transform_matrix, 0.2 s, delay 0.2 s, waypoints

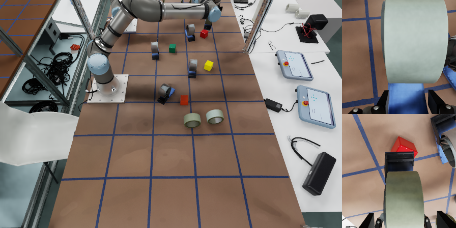R 727 173 207, 6 57 -82, -98 20 7, 79. L 738 258 122, -17 -52 -84, -98 18 8, 54. Camera 430 -1154 989, -1 50 -86, 100 0 -1
right matrix: -0.207 -0.977 0.056 0.727 -0.800 0.201 0.565 0.173 -0.564 0.072 -0.823 0.207; gripper: 0.079
left matrix: -0.110 -0.980 -0.166 0.738 -0.834 0.181 -0.521 0.258 0.540 0.081 -0.837 0.122; gripper: 0.054

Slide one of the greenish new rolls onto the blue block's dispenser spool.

right matrix: -0.202 -0.978 0.056 0.727 -0.800 0.198 0.566 0.164 -0.564 0.069 -0.823 0.219; gripper: 0.088
left matrix: -0.106 -0.982 -0.158 0.738 -0.835 0.175 -0.521 0.258 0.539 0.077 -0.839 0.122; gripper: 0.014
